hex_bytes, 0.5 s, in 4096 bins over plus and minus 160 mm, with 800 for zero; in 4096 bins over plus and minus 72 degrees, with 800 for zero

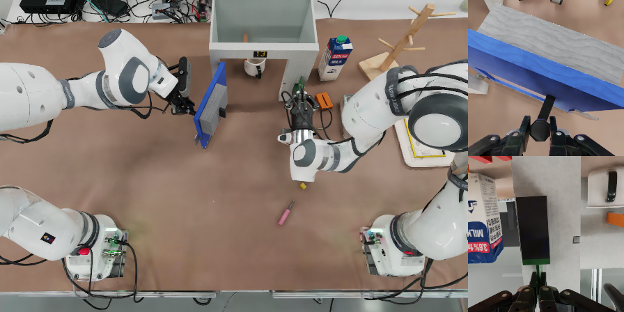R 242 876 600, 5 -11 99, -100 -2 5, 3. L -159 833 492, 42 91 -1, 4 -3 -100, 23. Camera 1043, -1 94 35, 100 1 0

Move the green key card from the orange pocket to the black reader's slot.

808802800805804804B57800807800800800800FFF
